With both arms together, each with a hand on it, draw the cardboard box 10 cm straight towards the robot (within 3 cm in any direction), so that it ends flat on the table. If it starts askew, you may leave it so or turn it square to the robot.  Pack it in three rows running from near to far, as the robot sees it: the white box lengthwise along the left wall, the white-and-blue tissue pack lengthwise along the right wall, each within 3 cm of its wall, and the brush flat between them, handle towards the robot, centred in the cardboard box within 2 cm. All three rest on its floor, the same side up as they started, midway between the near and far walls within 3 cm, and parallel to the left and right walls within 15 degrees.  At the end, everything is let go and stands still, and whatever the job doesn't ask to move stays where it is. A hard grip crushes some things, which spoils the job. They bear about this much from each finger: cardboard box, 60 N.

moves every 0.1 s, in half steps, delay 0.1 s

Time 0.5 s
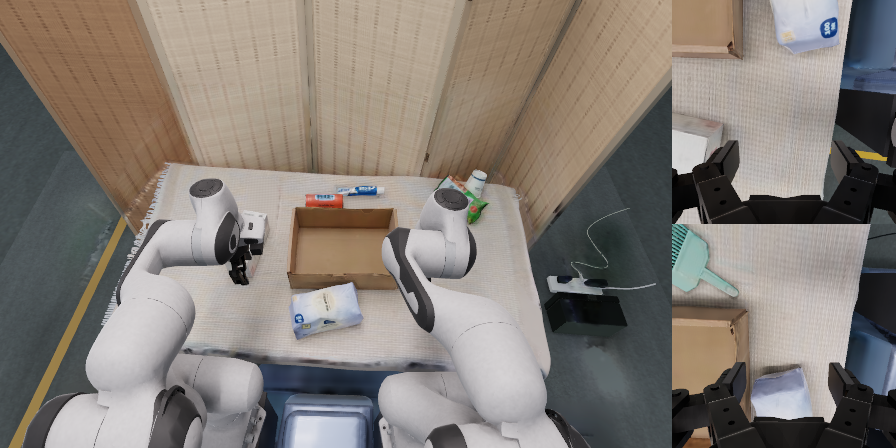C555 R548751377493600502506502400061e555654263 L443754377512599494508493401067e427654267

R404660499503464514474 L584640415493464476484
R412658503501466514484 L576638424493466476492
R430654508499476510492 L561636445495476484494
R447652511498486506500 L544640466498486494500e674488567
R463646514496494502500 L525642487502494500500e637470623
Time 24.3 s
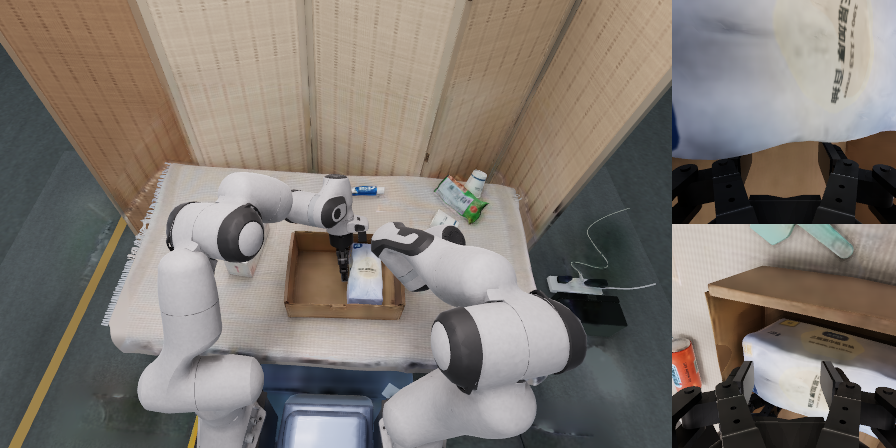C555 R547769407471589536510540409051e561647298 L510800405509586450499450413051e439675364

R584478497496430472500 L552506503
R575512514494422468500 L546506501
R574530528492418466500 L538508502
R572544534492418466500 L532508502
R570550536492416466500 L528508502
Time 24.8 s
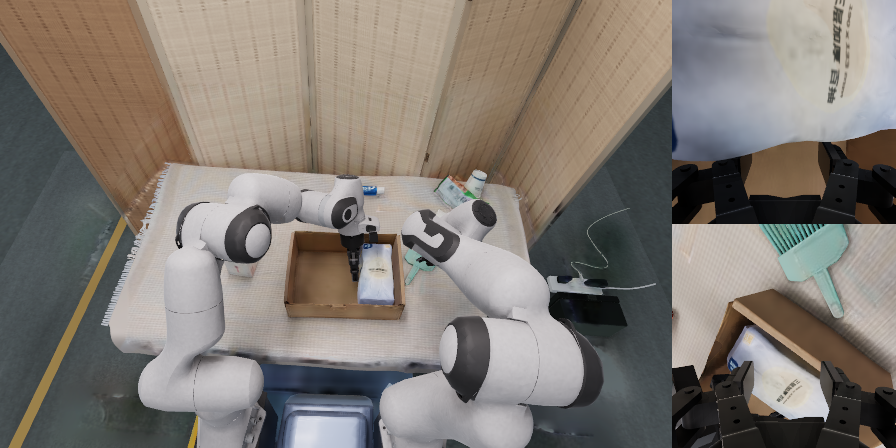C555 R562765409473594523556534424051e563647295 L518800405510587451498451413051e442677365

R564568535492426468500 L520508501
R558582533492434472500 L512508499
R539614524493456480500 L506506500
R523642519493472486500 L502506500
R509662514496486492500 L500506500
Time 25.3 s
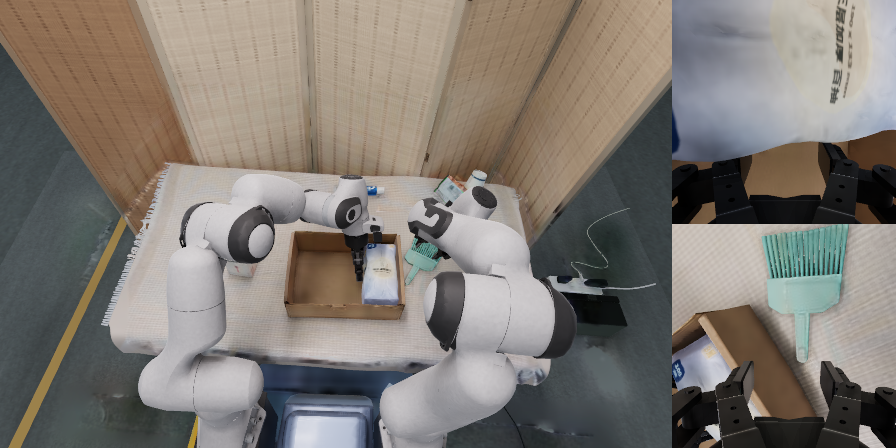C555 R571778413479597512582524449051e559650315 L520800405510587451498451413051e443679366

R501672510498492492500 L500506500
R496656508498496492500 L502504498
R494636508500496492500 L502502496
R495606510500496494500 L502498496
R495582510502498494500 L500496496
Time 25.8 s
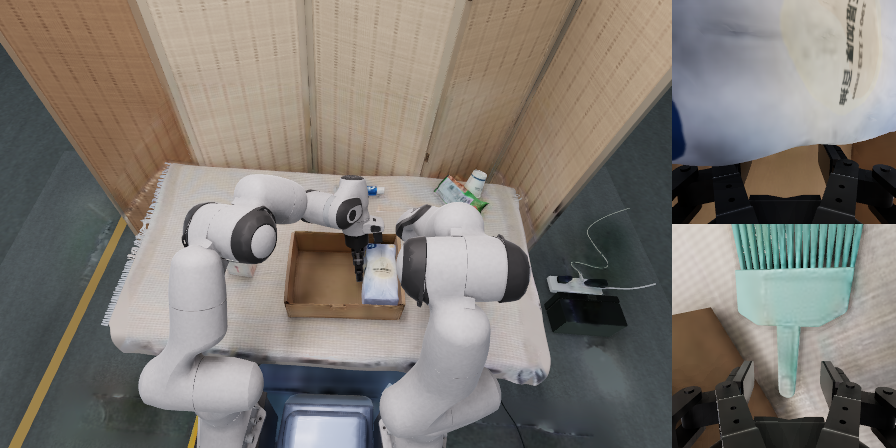C555 R569805413480598509584522450051e552657335 L520802405509587451499451413051e444679366

R501550510 L500496496
R504526508 L500496498
R506512506
R506504504
R506502502
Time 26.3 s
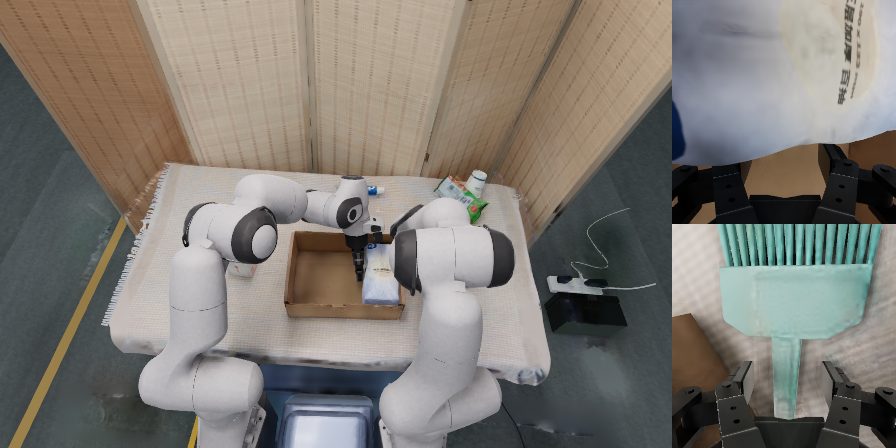C555 R568811415481598509584521451051e551661342 L521801405510586450499450413051e444679366

R506502502
R504504500
R502504498
R502504496
R500502494
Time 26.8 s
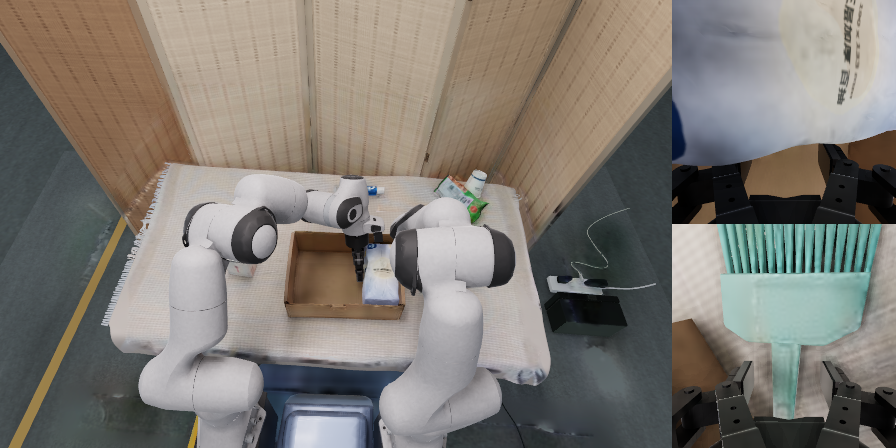C555 R569811415482598511585521451051e551662343 L521801405510586450499450413051e444679366

R500502494
R500500496
hold
hold
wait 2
R498500502500500500460 L478484499
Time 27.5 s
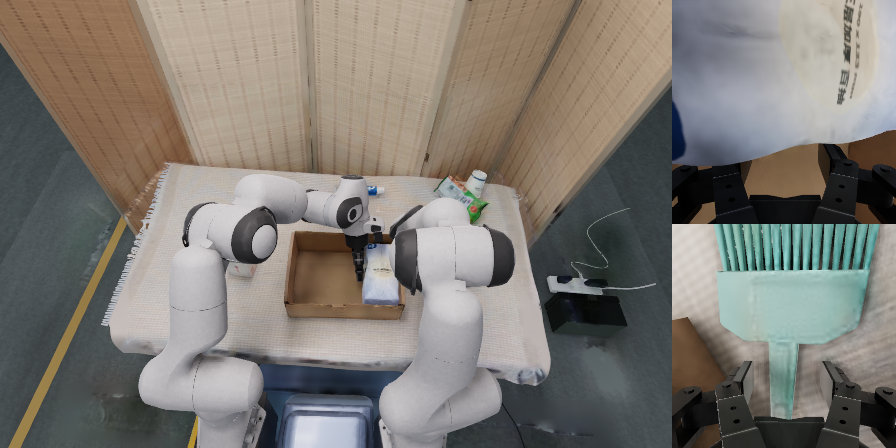C555 R569811415483598510585520451051e551662343 L521801405510586450499450413051e444679366

R494502504500500500460 L460468500
R494500504500500500460 L448424499
R494498504500500500463 L442386497
R494496504500500500472 L440350493
R496494504500500500478 L439330487
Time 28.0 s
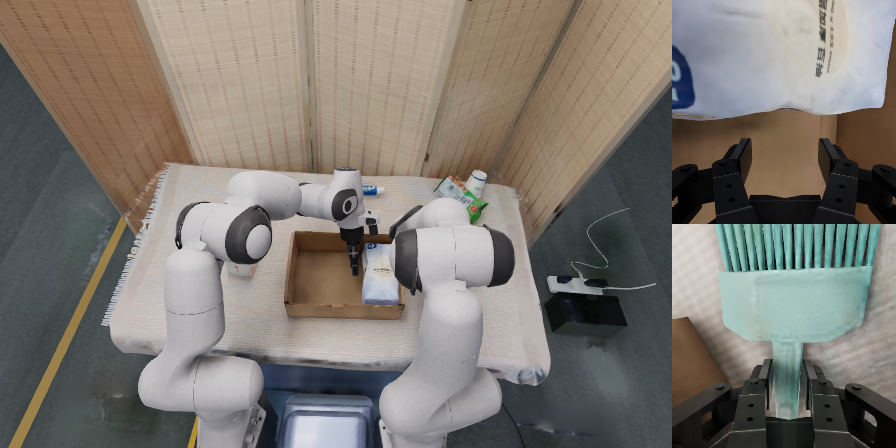C555 R569811415483598510585520451022e551661342 L515789407511585448498448414051e441673361

R500464504500500500478 L425340490506494508500
R504434504500500500478 L410360495511488509500
R510386503 L388412506517468519506
R510346497 L375456515523450527506
R507320490498504506490 L361494520528434533510
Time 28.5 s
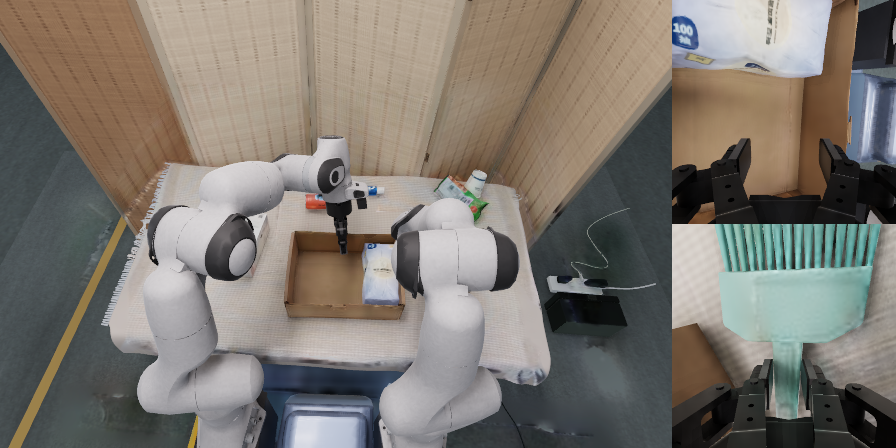C555 R572802417485598511586518453022e553658335 L502763411511588455510454412057e437660347

R505310482498506508490 L357518526532426536505
R482316471496504506490 L355526528534424536508
R462328462496500502490 L355526530536424538500
R409380449494490494490 L352524532536424540509
R368428439491484486490 L352522534538426540505
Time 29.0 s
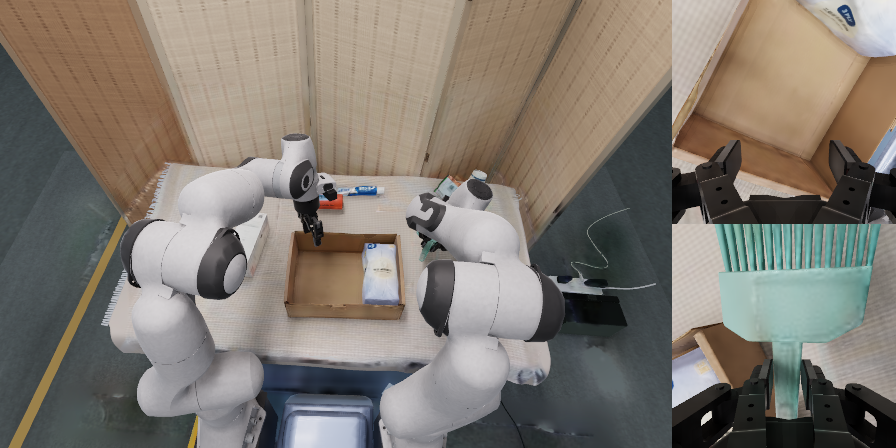C555 R571770417485598511587519455022e558649314 L478766419508596475555474421067e434653335

R338472433489478483490 L352520534538426540509
R328500433489476479490 L352520534536426540505
R332510435489478479490 L354520534536426540509
R342510438489478477490 L358522536536426538505
R351506442491478476490 L372530533536432534507
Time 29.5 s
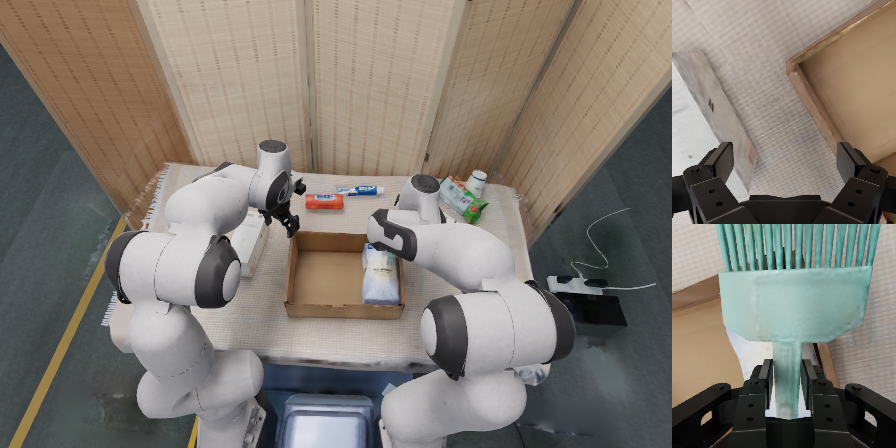C555 R537768408494600505596507472022e557647303 L452769428491599494588505452082e432651329

R355502446491478474490 L383536530534436532500
R355502450493480474490 L399552524525456521500
R355504456493480474490 L411568523517474511500
R370528467493480474490 L429578522510488503500
R387552476493482474490 L439582519506494502500
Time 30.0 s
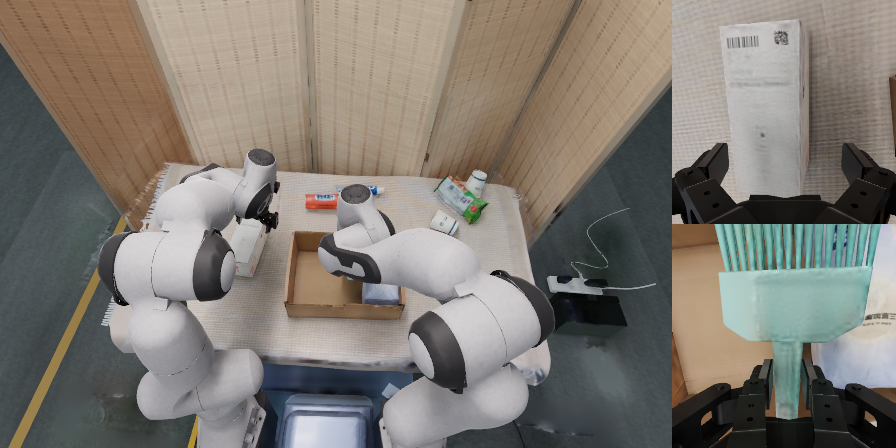C555 R507769397505600502599495490022e550647305 L432776433478598502595522478085e429652332

R437590491495490478490 L465562514506496502500
R478618503495498482490 L484540509506498500500
R513630513497504488490 L498520508506498500500
R527634519500506492490 L502508508508500502500
R533622518502506494490 L502504508508500502500
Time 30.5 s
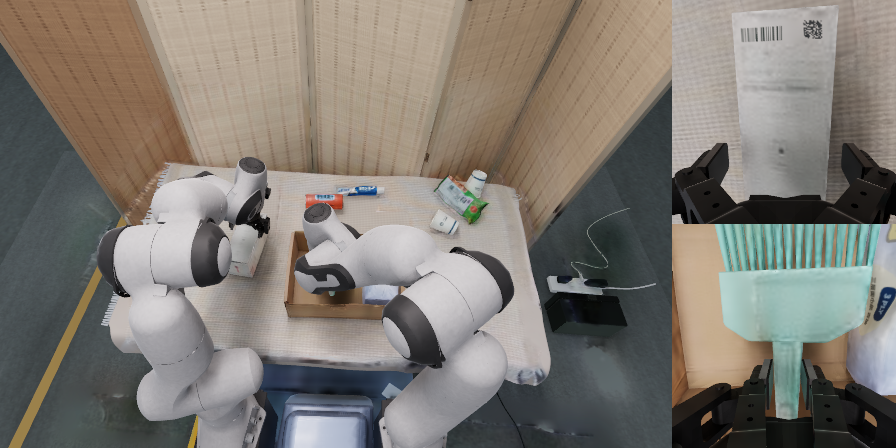C555 R498788394512599499599488498022e541651317 L427783434479598502595521479085e427654337

R537608514502506494490 L502506508506500502500
R535590512504506494490 L502506502
R531578510504506496490 L502508498
R523550509504506496490 L502508496
R517528509504506496490 L502506496
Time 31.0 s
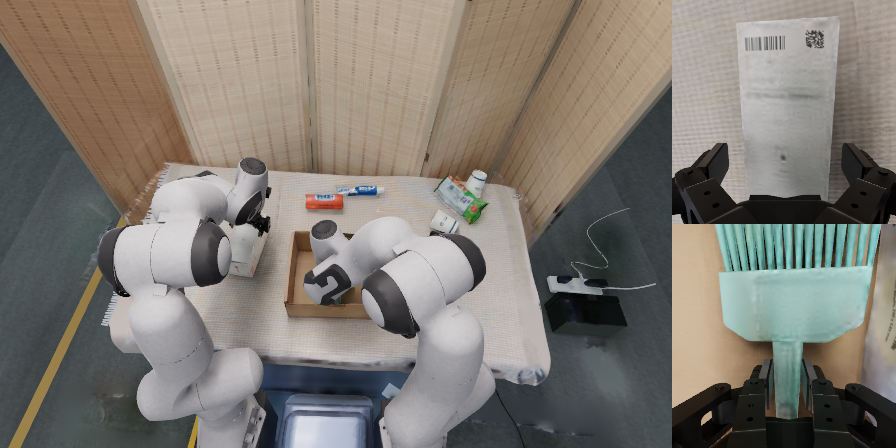C555 R503805394512599498599488497022e535656328 L427783435478597504595523479085e427654337

R511510509504504496490 L500504498
R509502510504504496490 L500500498
R509500510504504496490
R509500510504504496490
R509500510502504496490
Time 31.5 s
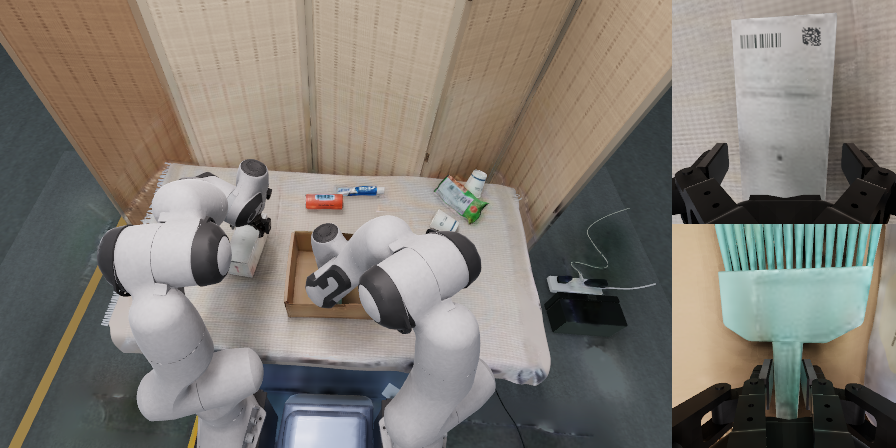C555 R504806394513599499599487497022e535657330 L428784435478597504595522479085e427654338

R504500508
R502500504
R498500502
hold
hold
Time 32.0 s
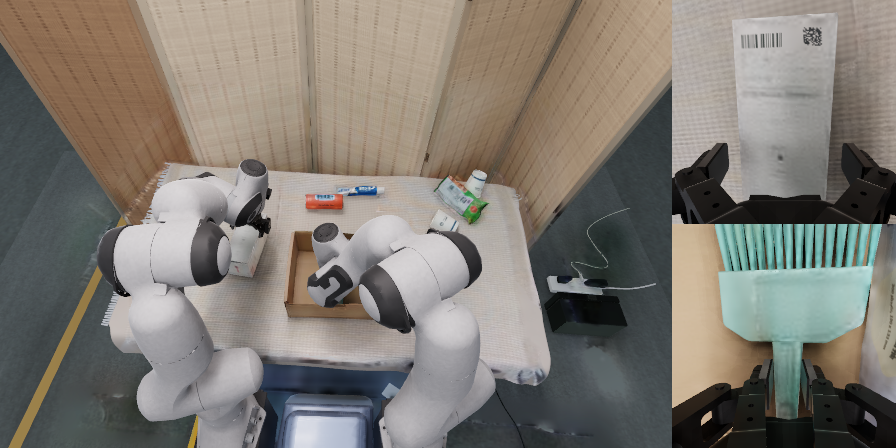C555 R504806395514599500599486495022e535657330 L427784435478597504595522479085e426654338

hold
hold
hold
hold
hold
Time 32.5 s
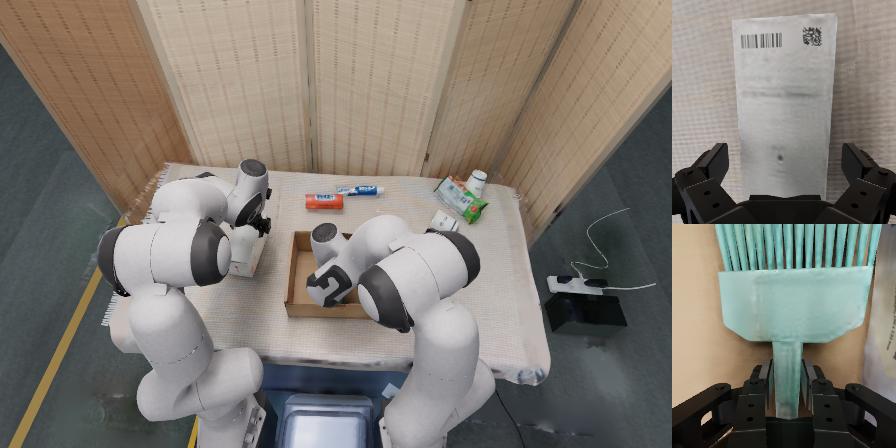C555 R504807395514599500599486495022e534657330 L427784435478597504595522479085e426654338

hold
R506508494501502516490 L496516508
R509516487502504532490 L495534514
R509518487502502532490 L491544517
R513518487501500522490 L487550517
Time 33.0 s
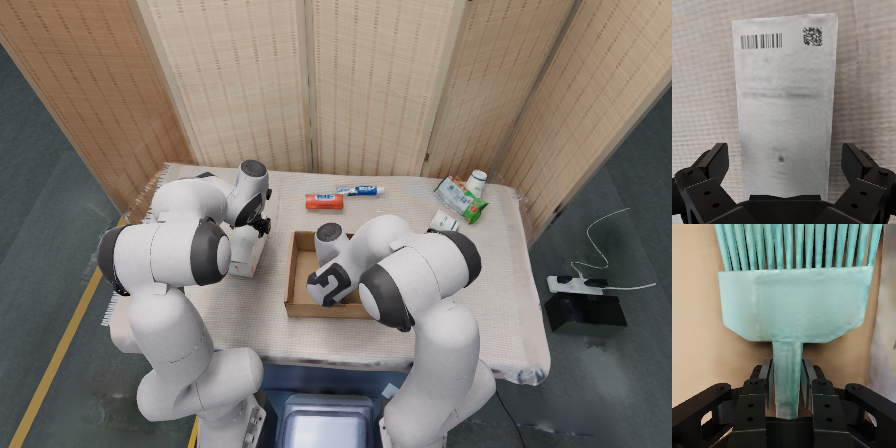C555 R504808395505600499600494492022e535657331 L427785435478597505595523479085e426655339

R511512489503498512490 L481540517
R503506490502496508490 L475526519500498498500
R501504490502496506514 L479518519499498488500
R501502490502496506511 L485514521497500480500
R501498490500496506511 L491520517494500470500
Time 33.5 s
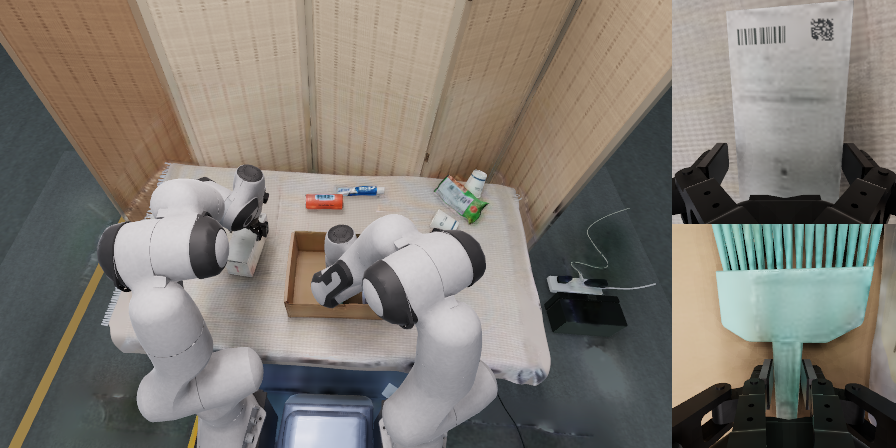C555 R505809395503600499600497492029e537657331 L425790436481598504596519479085e424657342

R502494492500496506500 L493526516492502464500
R502458498 L497532514492502468500
R504422500 L501538514493502474500
R504374498 L505538514495502482500
R506338494 L509536514497502488500
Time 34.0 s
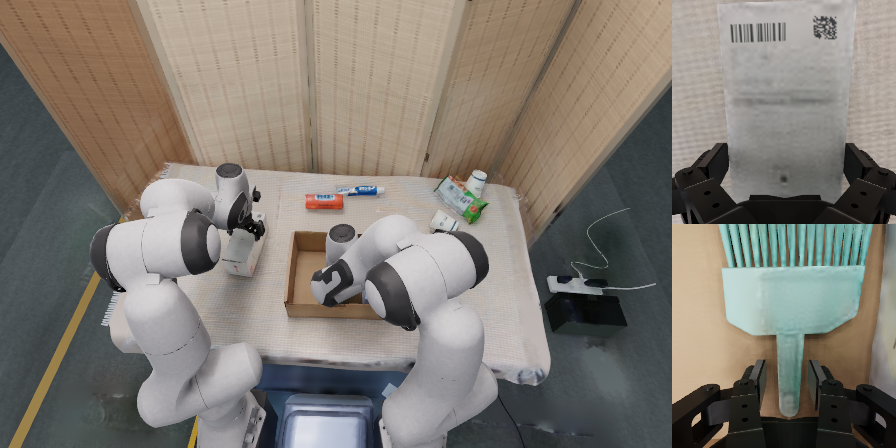C555 R505804395501600499600499492033e539655326 L424793436496600500598504479085e420658343

R506314492 L511528513498502492500
R505306490 L511520513500500494500
R523312483 L509508514500502494460
R537322476 L509502514500502496460
R584358459 L509500514500502496460
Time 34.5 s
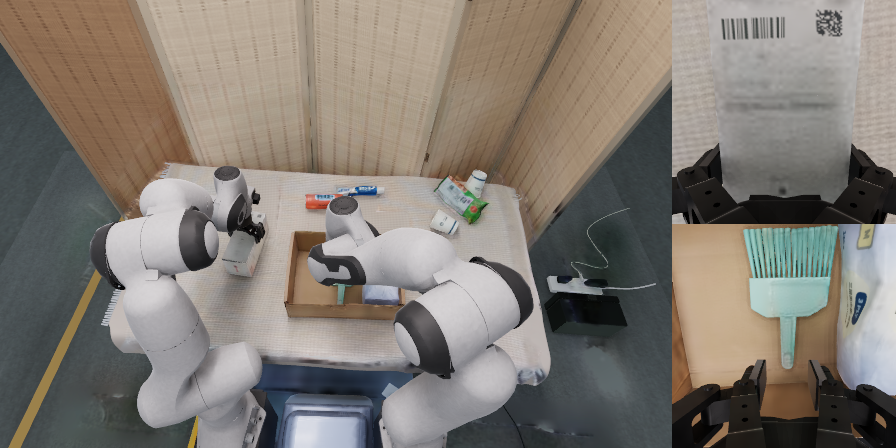C555 R505772395501600500600499493033e549648305 L424795436498600500598502479076e419659345

R625392447500496502500 L511502511498500496460
R661428433 L511472511498500496460
R680452424502494502500 L511444511498500496460
R684464418502492502500 L509398512498500496460
R682466414504492502500 L505356510
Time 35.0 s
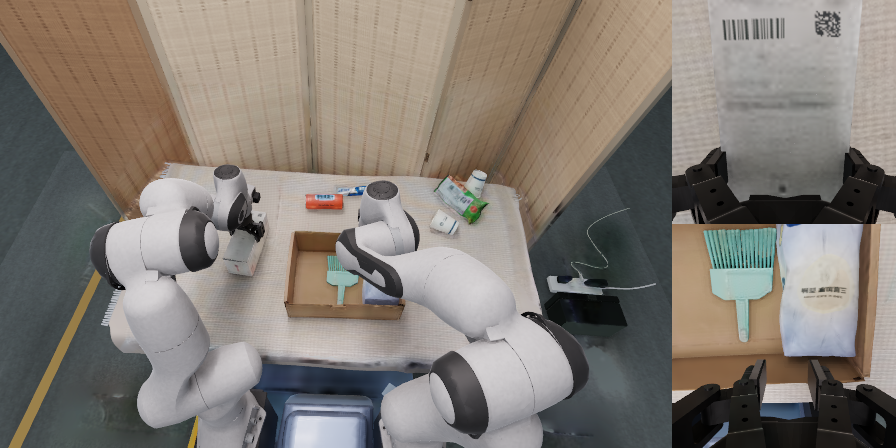C555 R531757388501600498600499493033e559648283 L426793436499600500598501480075e420658342

R676466414504492502500 L502326506
R670466417504492502500 L504312500
R638472426504492502500 L525318485
R609478438504492500500 L547330471
R562486457504492500500 L585366449500496500490
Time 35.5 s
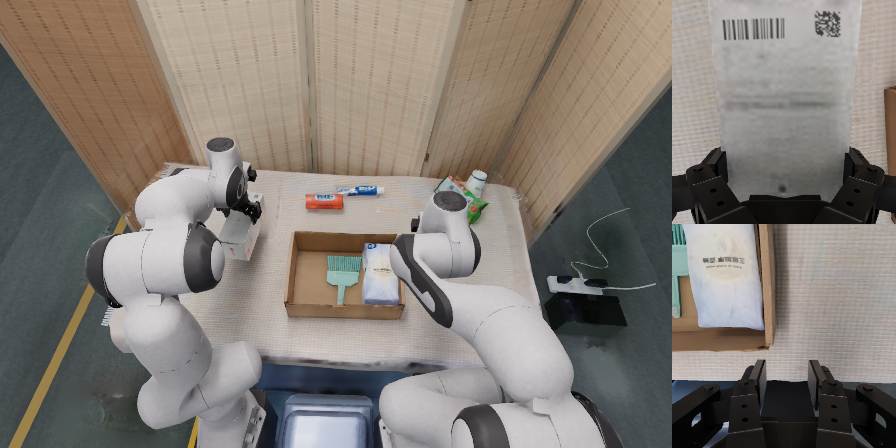C555 R562751377500600499600500495033e565653264 L427765437498600500598502480075e427651329

R530494470502492500500 L616398432500492502490
R511500479502494500500 L642434416498488504490
R505504484 L653460404498486506490
R505504486 L653474398498484506490
R505504488 L649476398500482506490
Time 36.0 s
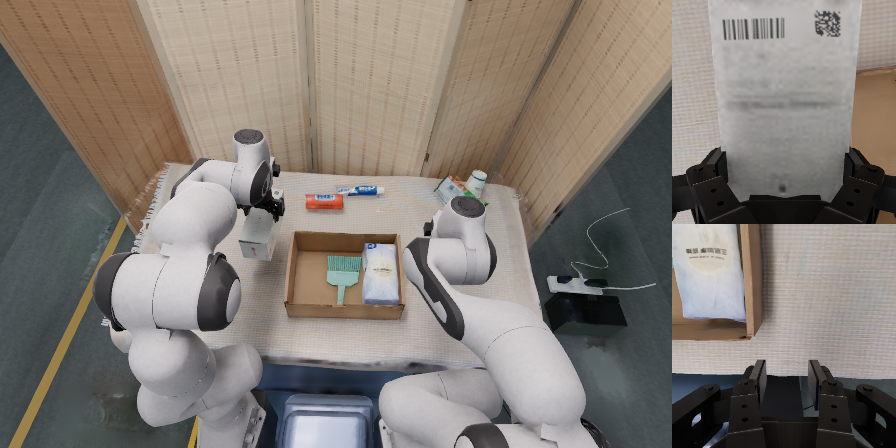C555 R565750374499600500600501496033e565656258 L451755425495600500599505485075e436648315

R505502490 L643474400500482506490
R506500492 L639470404502482506490
R504498494 L631474413502482506490
L622482419502482506490e517502453
L585502439500486504490
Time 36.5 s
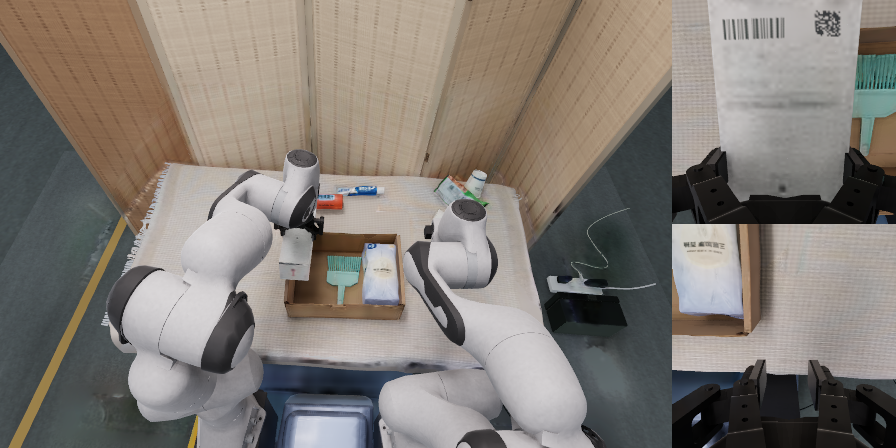C555 R566750373500600500600500498033e565657256 L478755409490600501599510494075e442647306

L552520459500492502490
L519514481
L506504500
L507494510
L509488514
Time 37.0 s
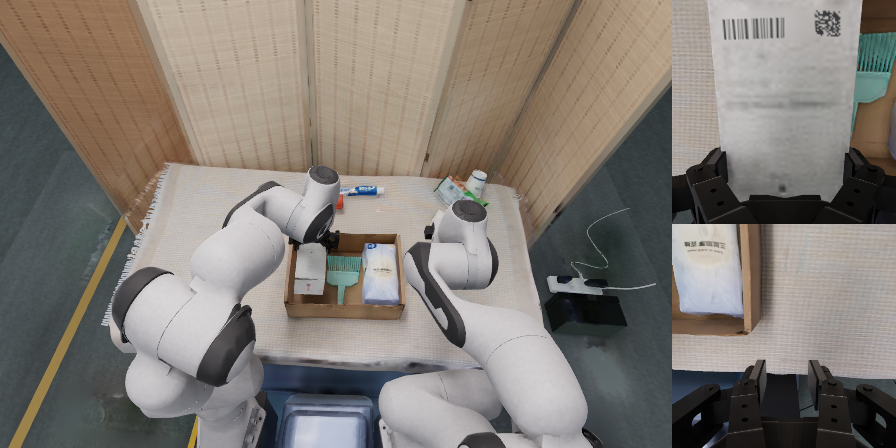C555 R566750373500600501600500498033e565657256 L483760402488599499599512497075e443648304

L509486514
L509486514
L509486512
L509486510
L508490506
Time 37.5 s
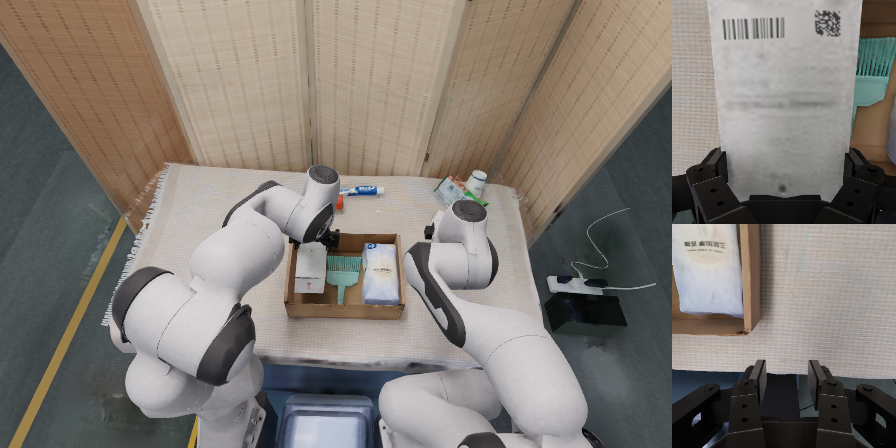C555 R566750373500600501600500498033e565657256 L483758404489599501599511498075e443648304

L506494502
L504498498
L502502496
L500502496
L498502496
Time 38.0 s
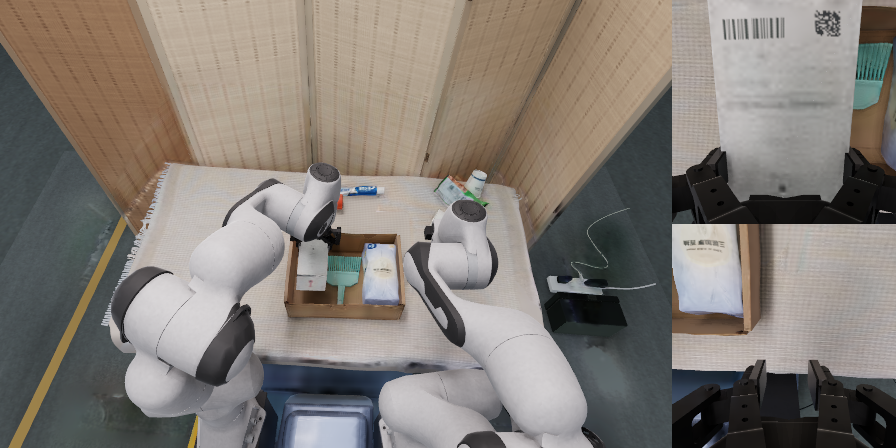C555 R566751372500600500600500498033e565657256 L485758404490599501599511498075e443648304

hold
hold
hold
hold
hold
hold
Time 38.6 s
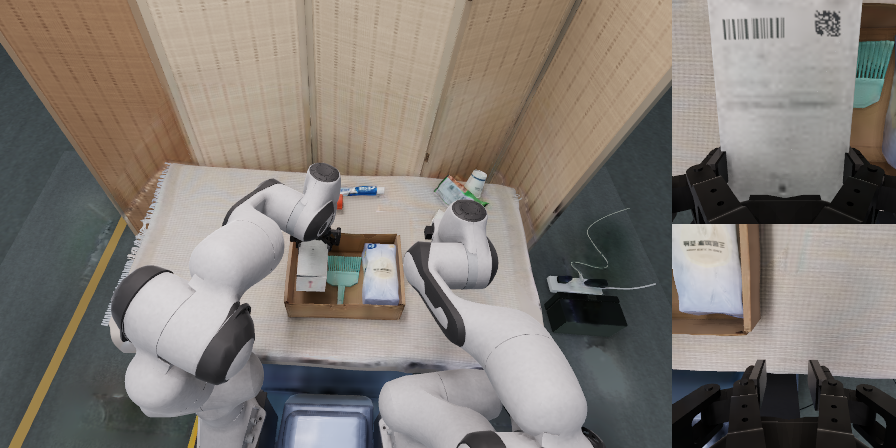C555 R566750373500600500600500498033e565657256 L484758404489599500599511498075e443647305

hold
hold
L498524502
L496552506
L494588506
L494618506
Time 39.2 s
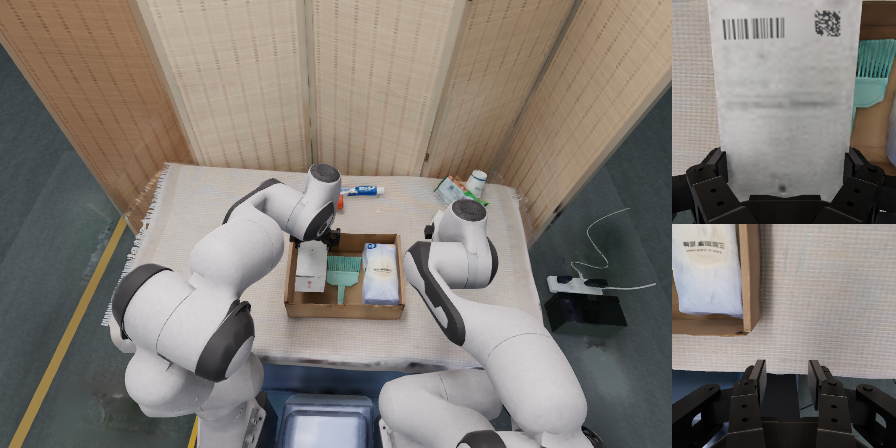C555 R566750373500600500600500498033e565657256 L483761404488599500599512497075e442648309

L496640504
L496648502
L500630500500500494490
L504610500500500492490
L508584502502500492490
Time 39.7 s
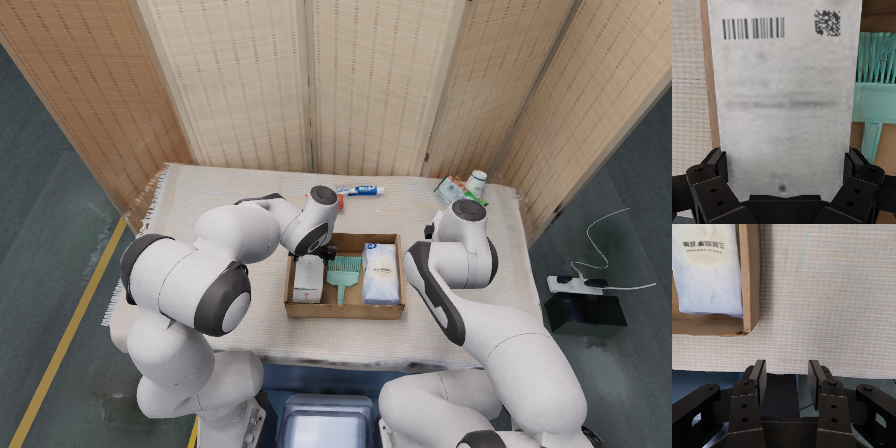C555 R566750373500600500600500498033e565657256 L481784404486599499599514497075e439650324

L508566504504500492490
L508542502504500494490
L508524500504500494490
L510510499504500494514
L510502501506500494510
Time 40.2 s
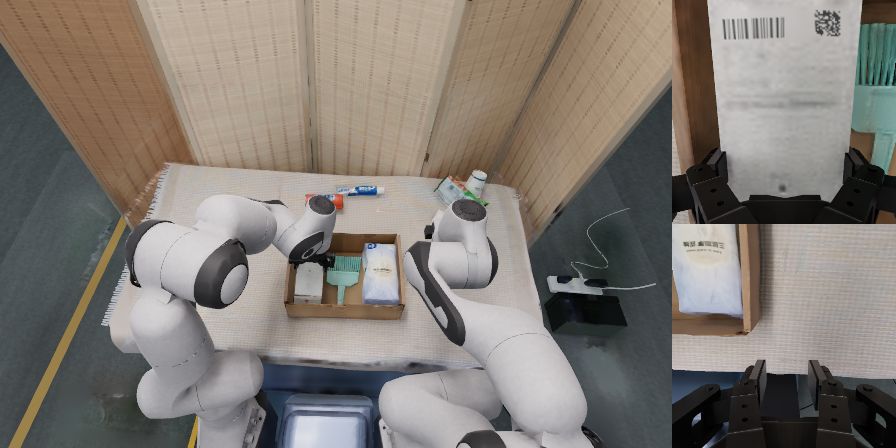C555 R566750373500600500600500498033e565657256 L481792405487599498599513497075e436653333

L510496501506500496510
L508490502504500496505
L506476498
L506462496
L506452492
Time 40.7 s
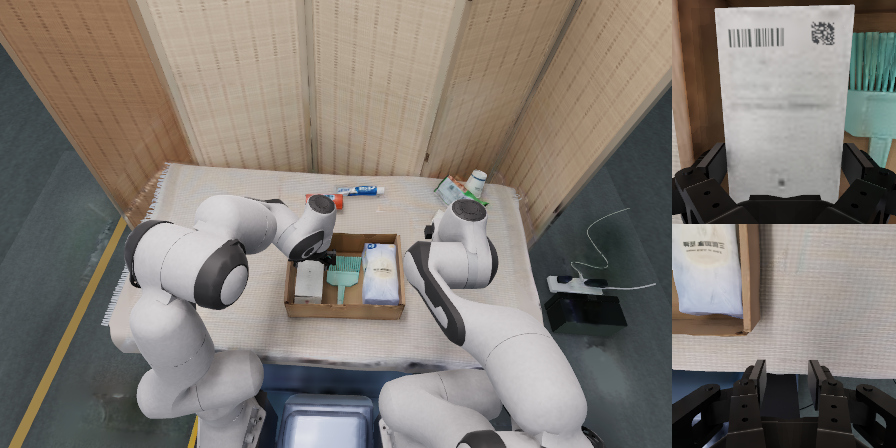C555 R566750373500600500600500498033e565657256 L481790407488599500599512498085e437652331

L503446486
L503434482498502496500
L503426480498502494500
L505410478498504492500
L505396478498504492500
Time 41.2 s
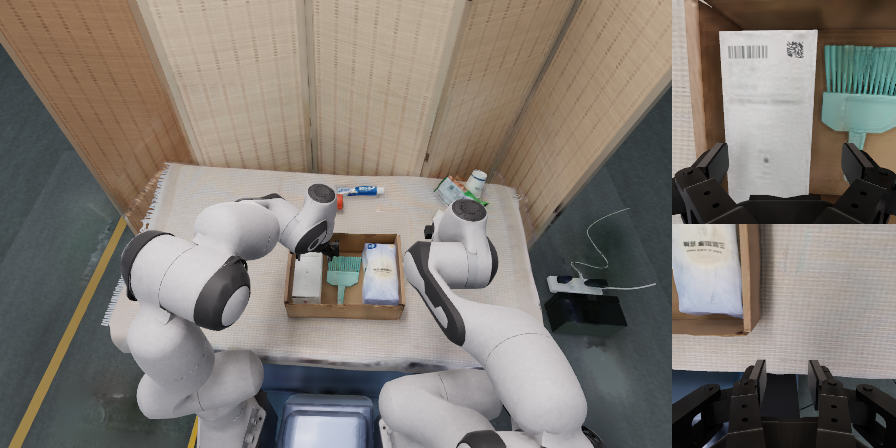C555 R566750373500600500600500498033e565657256 L484777407492600501600508499085e439649321

L507388478497504490500
L511384477497504490500
L511402477497504490500
L507420480495504490500
L503456480496504492500
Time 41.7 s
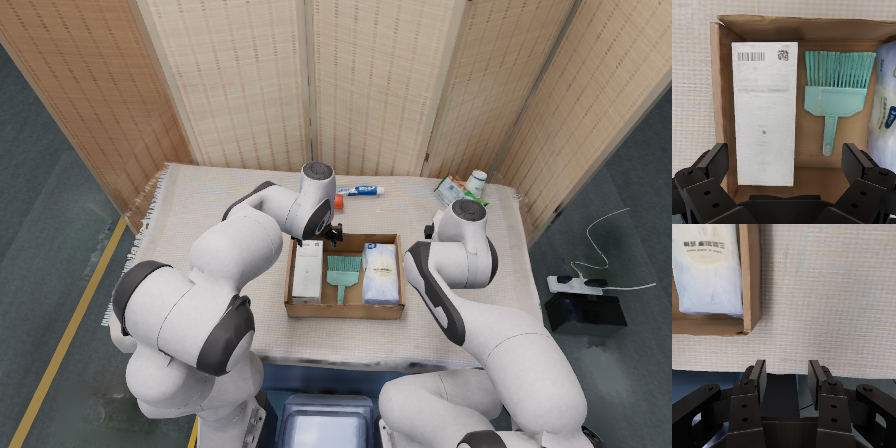C555 R566750373500600500600500498033e565657256 L487756407497600502600503498085e443648306

L499486480494504494500
L497506480494502496500
L497514480494502496500
L499514482494502496500
L499514482494502496500
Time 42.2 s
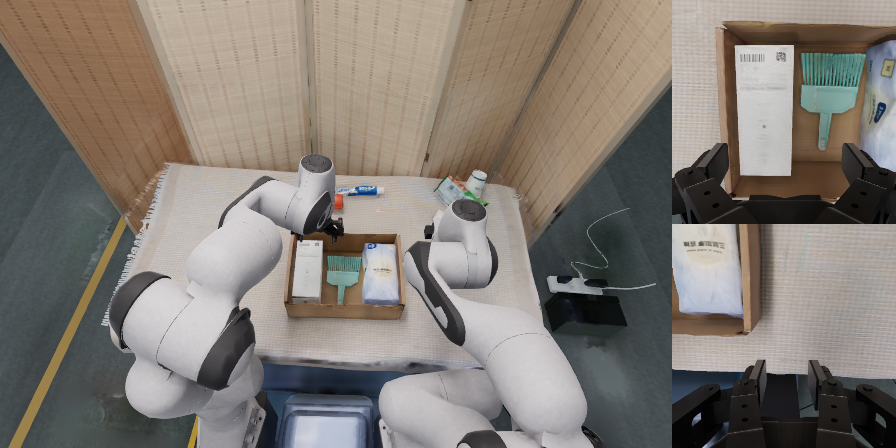C555 R566750373500600500600500498033e565657256 L487752407498600502600502498085e443648302

L497514484494502496500
L495512488
L496506492
L498502498
hold
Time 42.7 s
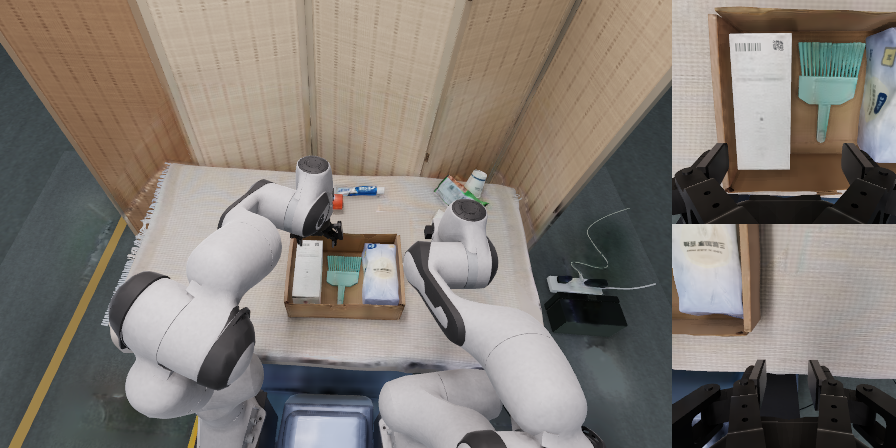C555 R566750373500600500600500498033e565657256 L487754405500600499600500497085e443648302

hold
hold
hold
hold
hold
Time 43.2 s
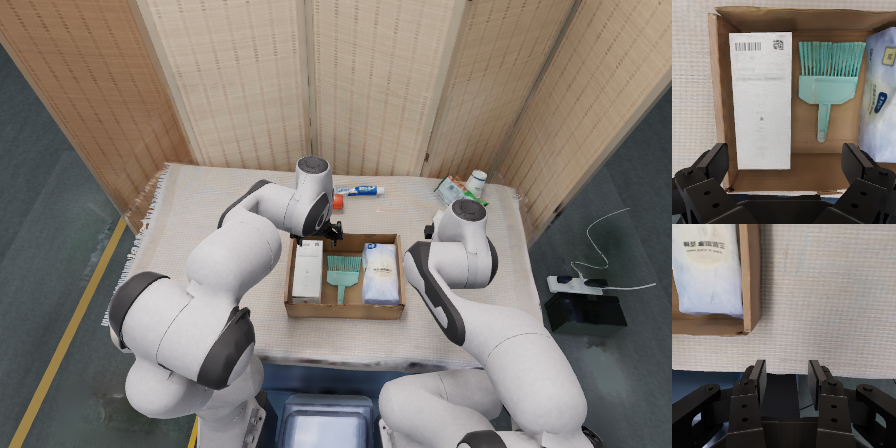C555 R566750373500600500600500498033e565657256 L487754405500600499600500497085e443648302

hold
hold
hold
hold
hold
